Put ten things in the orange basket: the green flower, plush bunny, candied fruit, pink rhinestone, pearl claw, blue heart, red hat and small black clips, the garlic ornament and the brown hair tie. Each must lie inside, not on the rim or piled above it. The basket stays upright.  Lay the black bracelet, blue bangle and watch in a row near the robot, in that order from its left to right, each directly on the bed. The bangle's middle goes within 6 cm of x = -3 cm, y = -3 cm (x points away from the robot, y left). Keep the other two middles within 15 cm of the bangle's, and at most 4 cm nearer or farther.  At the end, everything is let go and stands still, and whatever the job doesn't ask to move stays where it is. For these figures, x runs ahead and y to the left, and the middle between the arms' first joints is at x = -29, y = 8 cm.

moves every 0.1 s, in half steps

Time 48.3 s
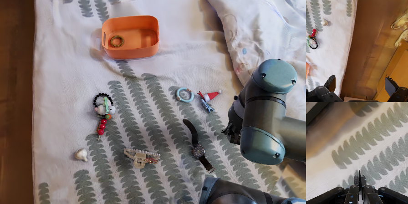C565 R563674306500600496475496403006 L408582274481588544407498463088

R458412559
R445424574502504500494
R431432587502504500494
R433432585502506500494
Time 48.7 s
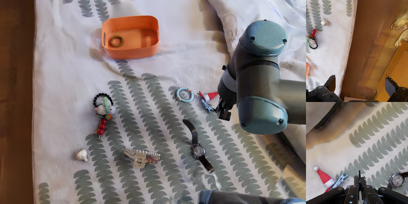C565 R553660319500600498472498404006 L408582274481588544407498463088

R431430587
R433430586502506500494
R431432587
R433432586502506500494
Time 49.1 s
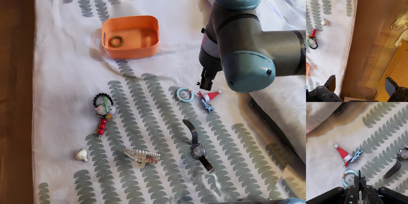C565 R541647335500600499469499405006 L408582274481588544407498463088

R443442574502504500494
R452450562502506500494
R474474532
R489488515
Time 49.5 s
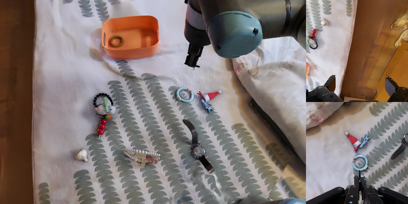C565 R533640345500600500466500406006 L408582274481588544407498463088

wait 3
R494500511
R480506541
R459516585500502500494
R437532623500504500494
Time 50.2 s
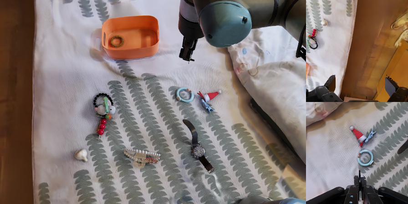C565 R529642354500600500466500406006 L408582274481588544407498463088

R416552648500506500494
R396576658500508500494
R384600659500508500494
R377620646500508500494
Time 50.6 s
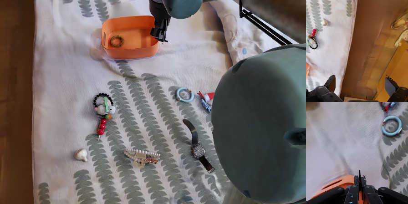C565 R510656382500600500461500408006 L408582274481588544407498463088

R380630625
R391626598500504500494
R413606570500504500494
R444570541
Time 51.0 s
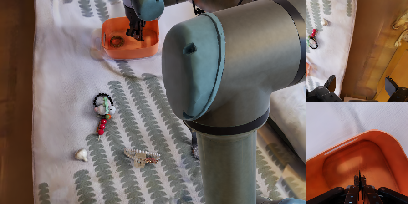C565 R492677399500600500459500409006 L408582274481588544407498463088

R475532518
R493508506
hold
hold
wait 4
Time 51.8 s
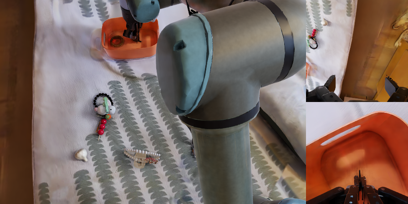C565 R490680400500600500458500409006 L408582274481588544407498463088

R500500500500500500522
R500500500500500500522
R500500500500500500522
R500498500500500500510
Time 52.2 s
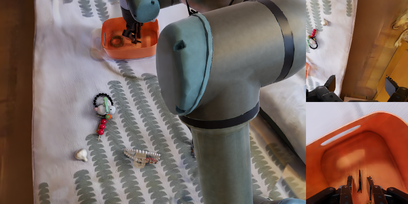C565 R490680400500600500458500409028 L408582274481588544407498463088

R500478500
R500460500
R512428487500514502500
R523412474500528502500
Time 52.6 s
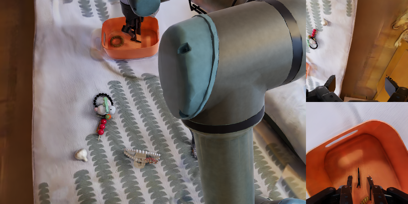C565 R491672399500600500454500411027 L408582274481588544407498463088

R546410449500540500500
R561424433500540500500
R563440431500540500500
R553450443500540500500
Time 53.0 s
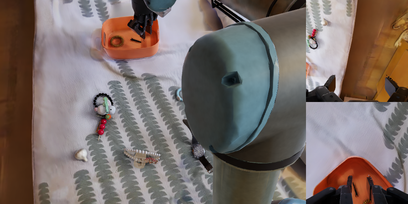C565 R501658388500600500433500425027 L408582274481588544407498463088

R528472469500524500500
R513488487500510500500
hold
hold
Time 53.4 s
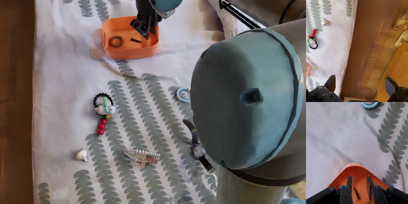C565 R503656386500600500428500431027 L408582274481588544407498463088

hold
R511502494
R535506480500506500500
R569512460500512500500
R599520439500518500500
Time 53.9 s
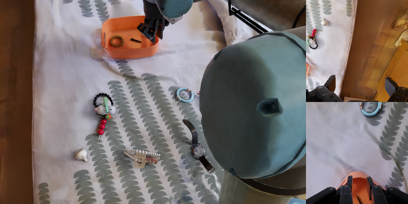C565 R511658381500600499425500434027 L408582274481588544407498463088

R619528416502522500500
R628538394502524500500
R628544375500526500500
R621550363500526500500
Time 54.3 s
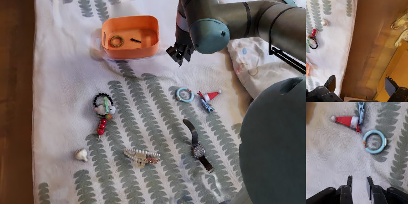C565 R534665361500600500416500446027 L408582274481588544407498463088

R606552360500526500500
R587552364500524500500
R567546379500520500500
R546538404500516500500
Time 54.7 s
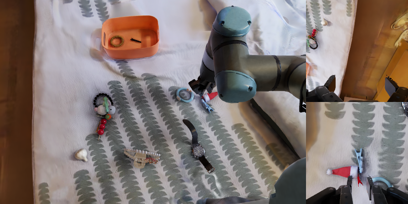C565 R549674337500600500409500459027 L408582274481588544407498463088

R527524439500510500500
R510510473
R503502493
hold
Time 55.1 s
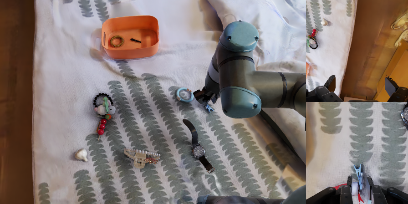C565 R552676332500600500408500462027 L408582274481588544407498463088

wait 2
R503504493502492498500
R504506489503486495500
R505508487505484493500
R504506489505486493500
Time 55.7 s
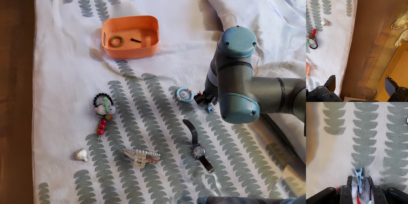C565 R552677330503600502411503455027 L408582274481588544407498463088

R504504489503488493500
R502506491503490495500
R503506493502492498500
R503508495502494498500
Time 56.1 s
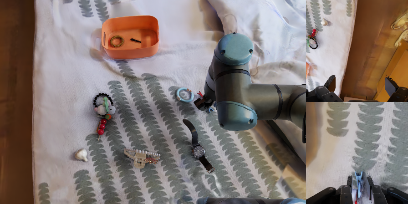C565 R553678329505600503414506450027 L408582274481588544407498463088

R503508497502494498500
R503508497
R501506496502496498500
R502504498
